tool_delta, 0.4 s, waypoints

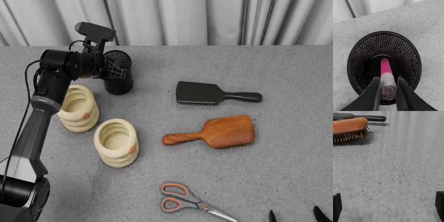R 292 820 172, -10 33 94, 99 0 10, 100. L -154 735 532, 25 81 53, 93 -4 -37, 16. Camera 861, -1 88 48, 100 1 0

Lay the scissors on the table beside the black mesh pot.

R500500500 L500500499500500500524
